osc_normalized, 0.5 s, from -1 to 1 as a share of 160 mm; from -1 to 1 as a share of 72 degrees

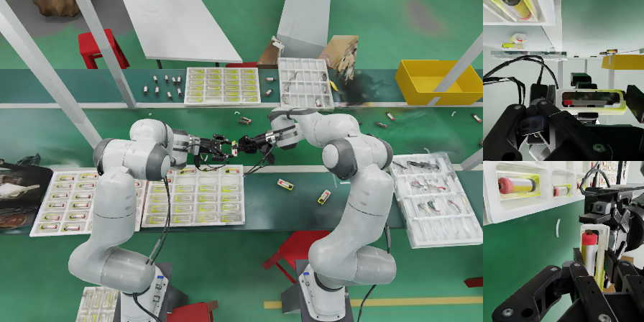R 583 -16 117, 0 91 -42, 0 42 91, 26. L 585 1 105, 0 -97 -26, 100 0 0, 75. Camera -164 -5 1203, 53 -3 -85, -2 -100 2

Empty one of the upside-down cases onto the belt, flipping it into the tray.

[-0.002, -0.256, 0.113, 0.000, 0.000, 0.000, -0.34, 0.040, -0.012, -0.100, 0.043, 0.001, 0.016, 0.22]
